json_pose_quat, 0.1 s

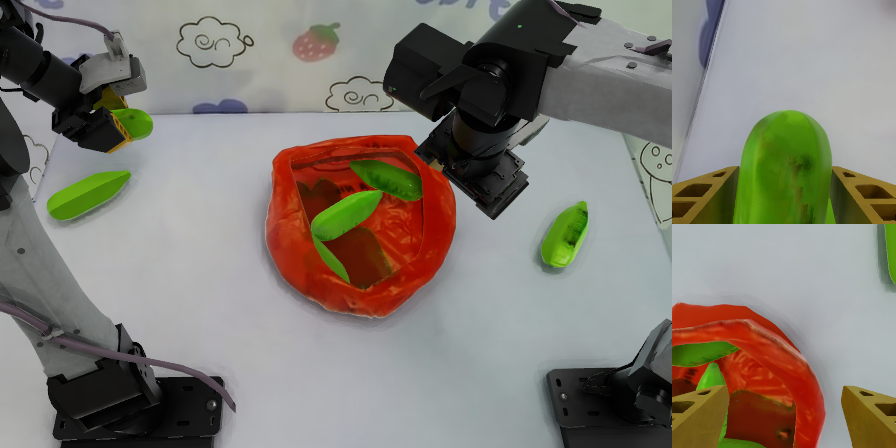R 244 -97 152, 20 -18 -96, -74 -67 -3, 66. L 381 373 95, 6 -46 -88, -96 -26 7, 50. Camera -68 85 644, 46 -3 -89, -2 -100 3
{"right": {"position": [0.244, -0.097, 0.152], "rotation": [0.041, 0.904, -0.406, 0.128], "gripper": 0.066}, "left": {"position": [0.381, 0.373, 0.095], "rotation": [0.171, 0.776, -0.583, 0.170], "gripper": 0.050}}

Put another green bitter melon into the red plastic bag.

{"right": {"position": [0.242, -0.143, 0.157], "rotation": [0.037, 0.917, -0.374, 0.130], "gripper": 0.071}, "left": {"position": [0.385, 0.376, 0.115], "rotation": [0.146, 0.773, -0.589, 0.184], "gripper": 0.039}}
